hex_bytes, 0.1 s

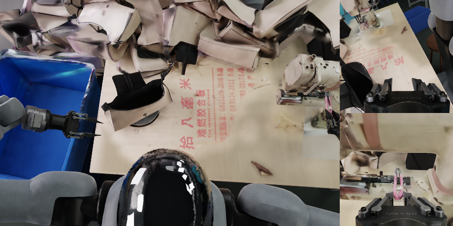R 640 1054 361, 0 50 87, 100 0 -1, 19. L -232 984 266, 82 57 0, -19 28 -94, 41. Camera 1238, 2 95 32, 100 -2 0

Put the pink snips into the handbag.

78479C7337D583F802FFF870780896804807944972
